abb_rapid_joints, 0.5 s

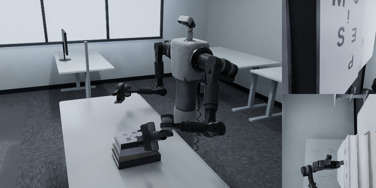R joints -95 88 91 -103 86 55 10, 536 -119 230, 59 81 0, 0 0 -100, 80. L joints -112 -59 88 -82 -89 96 -11, 549 476 200, 14 -85 -50, 0 -51 86, 76. Camera 985 1678 929, -32 -88 -34, -94 34 0
T_ROB_R: MoveAbsJ [-94.6,88.2,91.2,-102.8,86.4,55.2,10.0], vmax, fine, tool0;
T_ROB_R: g_MoveTo 79.6;
T_ROB_L: MoveAbsJ [-112.1,-59.2,87.7,-81.9,-88.7,95.6,-10.8], vmax, fine, tool0;
T_ROB_L: g_MoveTo 76.4;

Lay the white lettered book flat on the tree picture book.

Stop;
